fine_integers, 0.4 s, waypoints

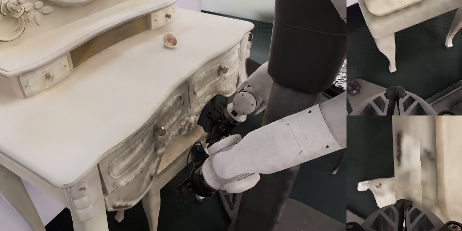R 255 -150 399, 46 15 -87, 88 -14 45, 0. L 149 186 527, 47 -25 -85, -50 -86 -3, 0. Camera -89 658 1174, 43 -68 -60, -85 -53 0
25474,-15006,39906,21168,19151,6773,0,14916,18579,52723,28061,-7722,8177,0

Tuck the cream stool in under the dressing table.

29294,-17095,39844,20765,18786,6375,0,14911,18581,52725,28066,-7719,8186,0
